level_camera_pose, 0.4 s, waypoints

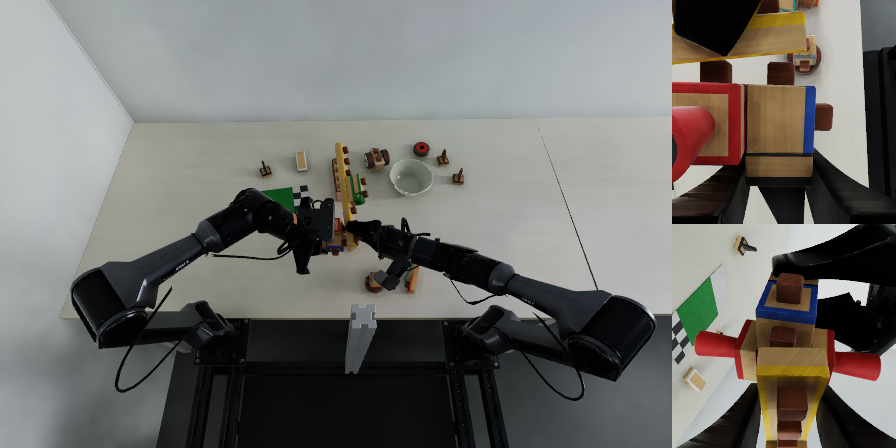R 39 689 363, -85 26 45, -36 -92 -15, 31. L -35 717 344, 44 89 12, -2 15 -99, 31. Camera 934, 0 88 48, 100 0 0
R510672341415526545464408485031 L491679336544589512498515401031

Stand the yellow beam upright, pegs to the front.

R510673340414527544464408485000 L491675339545588514499516401000
